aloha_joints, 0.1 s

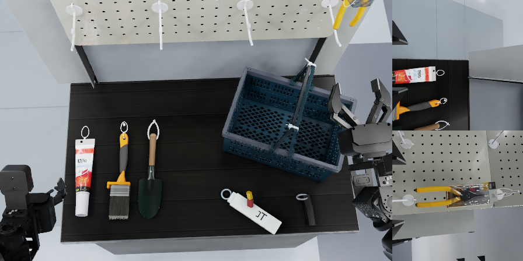R joints -14 -76 55 -113 -51 -43 -40, 493 -326 442, 97 6 22, 6 -100 -1, 68. L joints 10 74 -26 -128 83 18 44, 407 295 219, 71 -3 -71, -4 -100 1, 57. Camera 147 -12 1186, 35 -2 -94, -7 -100 0
[0.169, 1.294, -0.453, -2.242, 1.455, 0.311, 0.764, 0.52, -0.239, -1.334, 0.966, -1.972, -0.896, -0.752, -0.697, 0.63]

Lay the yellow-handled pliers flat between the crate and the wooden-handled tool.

[0.169, 1.295, -0.453, -2.242, 1.455, 0.311, 0.764, 0.53, -0.228, -1.259, 0.893, -1.904, -0.878, -0.737, -0.657, 0.63]
